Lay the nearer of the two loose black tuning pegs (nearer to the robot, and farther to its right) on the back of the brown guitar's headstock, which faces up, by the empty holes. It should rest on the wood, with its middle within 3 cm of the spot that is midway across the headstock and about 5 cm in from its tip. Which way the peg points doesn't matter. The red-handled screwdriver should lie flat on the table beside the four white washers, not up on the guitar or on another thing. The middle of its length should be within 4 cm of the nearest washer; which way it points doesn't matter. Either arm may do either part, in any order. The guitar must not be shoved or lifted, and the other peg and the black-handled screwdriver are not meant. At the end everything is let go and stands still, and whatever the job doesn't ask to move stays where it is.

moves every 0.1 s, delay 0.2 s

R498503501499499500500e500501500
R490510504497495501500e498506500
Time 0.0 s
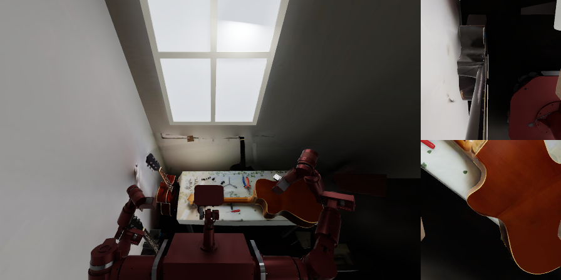C545 R596706359501596527575482563074e641689335 L397769351501600502600499499074e374751311

R481520508496491503500e497512501
R473530511494488504500e496517501
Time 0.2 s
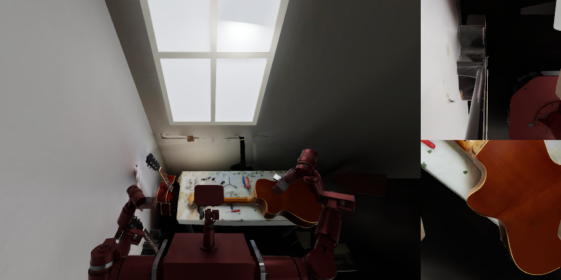C545 R594707360500597526573482566074e640690335 L397769351501600502600499499074e374751311

R467540513493485504500e494521501
R463549514493482505500e493525500
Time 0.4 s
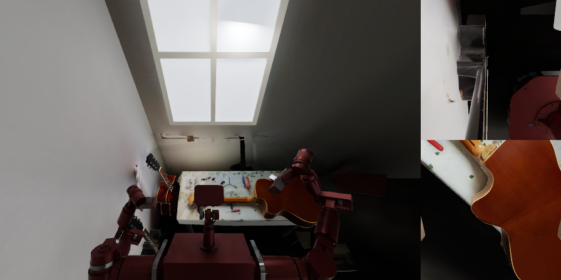C545 R588713363495597522566487574074e639693335 L397769351501600502600499499074e374751311

R460556513494481506500e492528499
R459563511494481506500e492529497
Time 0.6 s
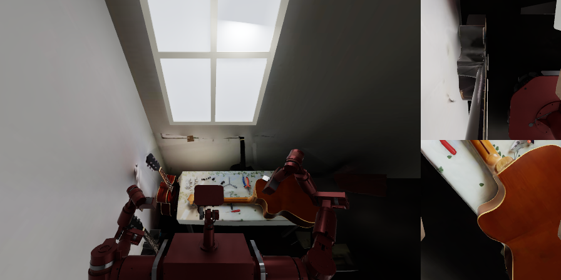C545 R580723366488598516555493583074e638699335 L396769351501600502600499499074e374751311

R461569508495480505500e491530496
R463573503497481505500e491531494
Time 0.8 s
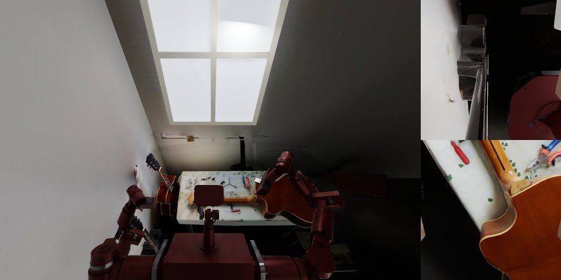C545 R571737369482598510542498591074e636705335 L396769351501600502600499499074e374751311

R466575498498482505500e492530492
R471574495499482504500e492528492
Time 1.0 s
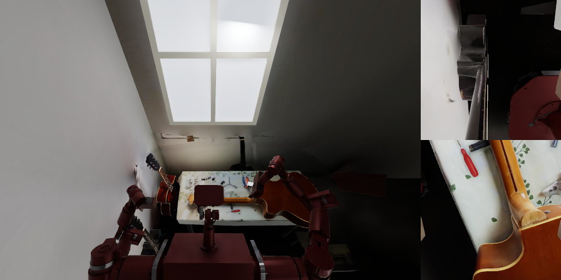C545 R562752371477597505527501596074e634711334 L396769351501600502600499499074e374751311

R475571491500483504500e492526491
R480566488500485503500e493523491
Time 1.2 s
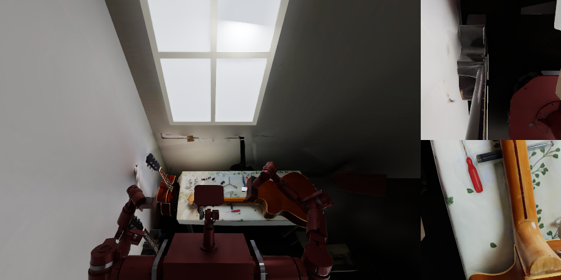C545 R556768370474597502512502599074e632718332 L396769351501600502600499499074e374751311

R485558486501487502500e494520492
R488547487501489502500e495516492
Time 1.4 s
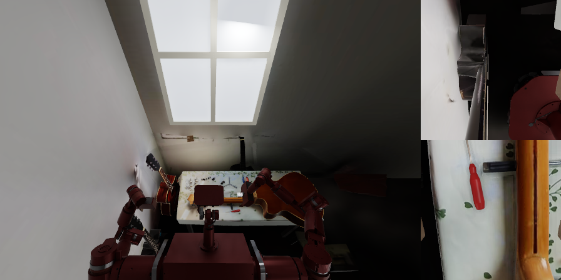C545 R550786367471596499497500600074e631724330 L396769351501600502600499499074e374751311

R492535489501492501500e496512494
R496520493500496500500e498507497
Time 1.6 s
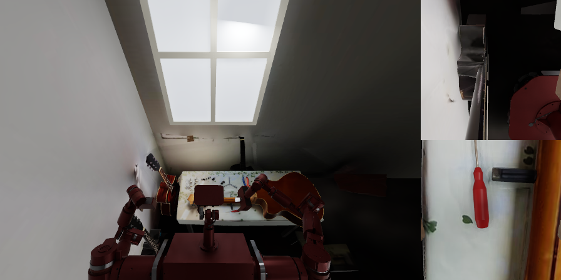C545 R548793365471596498490500600074e630726329 L396769351501600502600499499074e374751311

R499508497e500502499
R500502499
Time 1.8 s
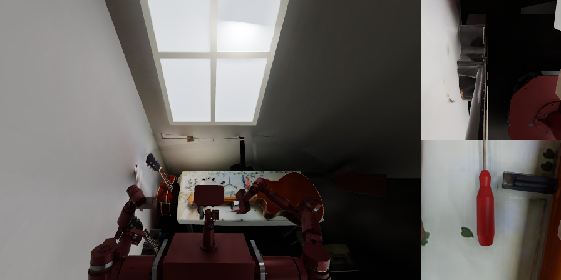C545 R547798363471596497487499599074e629728328 L396769351501600502600499499074e374751311

hold
hold
